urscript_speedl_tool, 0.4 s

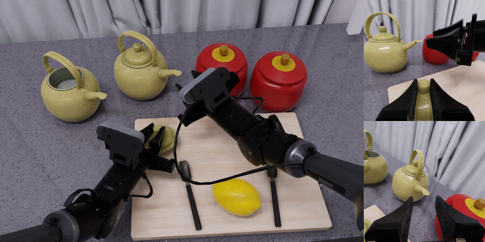R 14 519 486, -56 22 80, 75 -26 60, 38. L -53 566 396, 41 18 90, 91 -4 -41, 19. Camera 641, 0 80 60, 100 0 0

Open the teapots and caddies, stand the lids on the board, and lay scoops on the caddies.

speedl(in_tool([0.000, 0.000, 0.000, -0.01, 0.00, 0.00]), a=5) # right
rq_move(157) # right
speedl(in_tool([-0.015, -0.001, 0.004, 0.00, 0.00, 0.01]), a=5) # left
rq_move(218) # left
